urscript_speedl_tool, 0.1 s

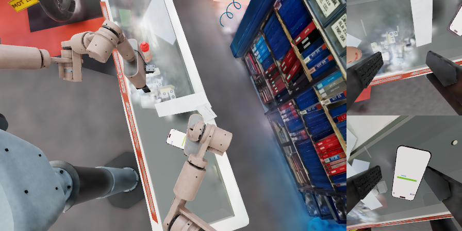R 75 947 145, 1 100 7, -18 7 -98, 81. L -113 861 379, 19 98 -6, 9 -8 -99, 81. Camera 993, 0 97 26, 100 0 0

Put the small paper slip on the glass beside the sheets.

speedl(in_tool([0.073, -0.088, -0.033, 0.56, -0.02, -1.39]), a=5) # right
rq_move(0) # right
speedl(in_tool([-0.124, -0.153, -0.018, 0.11, -0.16, -0.36]), a=5) # left
rq_move(1) # left
